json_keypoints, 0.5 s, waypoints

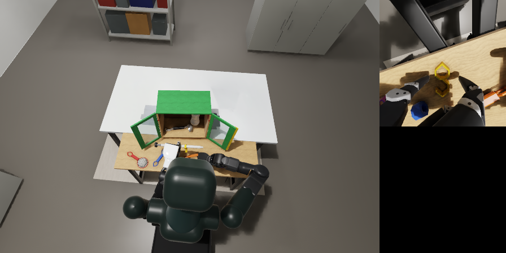R 310 -83 35, 0 0 -100, 31 95 0, 47, tips 21 63 204, 18 128 202, 3 69 135, -20 76 137, -43 84 138. L 395 60 171, 74 -39 -55, 61 5 79, 15, tips 7 93 183, 9 131 179, 20 97 133, 42 104 129, 65 111 125. Camera -82 -16 1277, 49 2 -87, 9 -100 2
{"right": {"points": [309.9, -82.6, 155.1, 299.2, -114.5, 35.2, 320.2, -51.2, 35.0], "thumb": [21.5, 62.7, 204.2], "index": [17.5, 127.6, 202.5], "middle": [3.4, 68.7, 134.7], "ring": [-20.2, 76.4, 136.8], "little": [-43.1, 84.4, 138.0]}, "left": {"points": [305.9, 106.6, 237.5, 405.2, 61.0, 185.1, 384.1, 59.4, 157.8], "thumb": [6.7, 93.1, 183.2], "index": [9.4, 130.6, 179.2], "middle": [19.6, 96.9, 132.6], "ring": [41.9, 103.8, 129.0], "little": [64.7, 110.8, 125.3]}}

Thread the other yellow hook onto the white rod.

{"right": {"points": [310.6, -82.9, 140.0, 300.3, -114.6, 20.0, 321.2, -51.8, 19.9], "thumb": [21.4, 63.4, 204.2]}, "left": {"points": [305.9, 106.7, 237.4, 400.8, 60.7, 179.3, 388.6, 59.8, 163.5], "thumb": [6.7, 92.8, 183.3], "index": [9.4, 130.5, 179.2]}}
